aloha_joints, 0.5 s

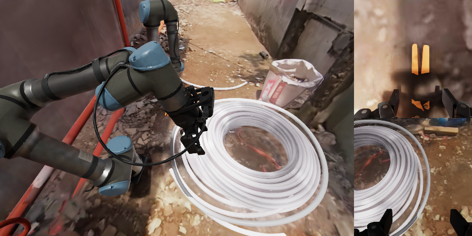R joints -72 -54 -111 -77 83 15, 380 -488 581, 50 2 -86, 3 -100 -1, 88. L joints -139 -94 -161 -15 92 40, 52 183 95, 0 0 -100, -100 -1 0, 68. Camera 372 -802 998, -17 68 -71, 97 24 0
[-2.428, -1.649, -2.811, -0.265, 1.598, 0.696, 0.77, -1.255, -0.949, -1.929, -1.345, 1.455, 0.254, 1.00]

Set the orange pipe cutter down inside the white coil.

[-2.427, -1.754, -2.822, -0.150, 1.599, 0.697, 0.78, -1.255, -0.949, -1.929, -1.345, 1.455, 0.254, 1.00]
